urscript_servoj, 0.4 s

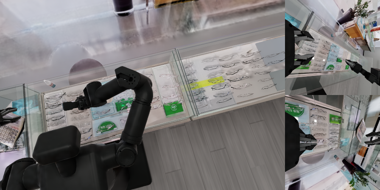R joints 72 -148 -56 -129 -84 26 -20, 355 45 102, 32 57 -75, 94 -12 31, 5. L joints 24 62 32 -109 22 23 -81, 366 402 147, 24 -67 -70, -94 -34 0, 49. Camera 42 -313 1155, 24 -5 -97, -25 -97 -1
servoj([1.2480, -2.5908, -0.9710, -2.2533, -1.4740, 0.4474, -0.3576]) # right
rq_move(243) # right
servoj([0.4208, 1.0842, 0.5572, -1.9014, 0.3778, 0.4079, -1.4123]) # left
rq_move(138) # left

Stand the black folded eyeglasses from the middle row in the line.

servoj([1.3889, -2.9227, -1.1043, -2.0014, -1.6270, 0.4841, -0.4725]) # right
rq_move(255) # right
rq_move(136) # left
